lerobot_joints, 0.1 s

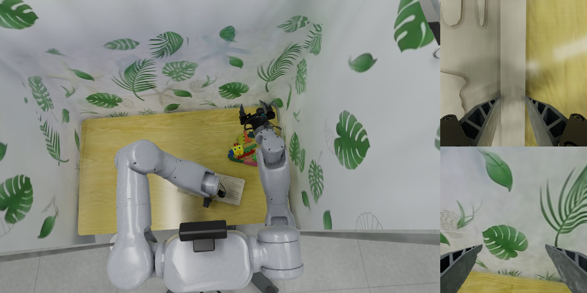R joints -82 -76 90 -117 20 50 -1, 556 -199 315, 95 14 -28, 14 -99 -3, 78. L joints -6 -87 51 -108 -78 40 -2, 230 12 18, -3 0 -100, -95 30 3, 30. Camera 64 -46 1191, 33 -1 -94, -7 -100 -1
{"right_j1.pos": -81.5, "right_j2.pos": -75.6, "right_j3.pos": 90.5, "right_j4.pos": -116.6, "right_j5.pos": 19.5, "right_j6.pos": 50.2, "right_j7.pos": -0.6, "right_grip.pos": 100, "left_j1.pos": -6.2, "left_j2.pos": -87.2, "left_j3.pos": 50.9, "left_j4.pos": -108.0, "left_j5.pos": -78.2, "left_j6.pos": 39.6, "left_j7.pos": -2.0, "left_grip.pos": 38}

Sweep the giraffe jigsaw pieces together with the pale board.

{"right_j1.pos": -81.5, "right_j2.pos": -75.6, "right_j3.pos": 90.5, "right_j4.pos": -116.6, "right_j5.pos": 19.5, "right_j6.pos": 50.2, "right_j7.pos": -0.6, "right_grip.pos": 100, "left_j1.pos": -6.3, "left_j2.pos": -87.1, "left_j3.pos": 51.0, "left_j4.pos": -108.2, "left_j5.pos": -78.3, "left_j6.pos": 39.7, "left_j7.pos": -2.0, "left_grip.pos": 0}
